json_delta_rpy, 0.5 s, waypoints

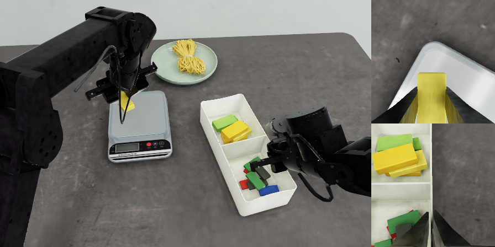R 302 -198 59, 67 13 -73, 19 -98 0, 5. L 482 128 75, 29 18 -94, 50 -87 -2, 28. Camera -73 29 609, 65 -6 -76, -10 -100 0

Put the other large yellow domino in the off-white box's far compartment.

{"right": {"position": {"x": 0.0, "y": -0.1, "z": 0.2}, "rotation": {"roll": 0.1, "pitch": 0.0, "yaw": 0.0}, "grip": 0.00}, "left": {"position": {"x": -22.3, "y": -82.8, "z": 18.5}, "rotation": {"roll": 4.2, "pitch": 2.9, "yaw": -36.8}, "grip": 0.00}}
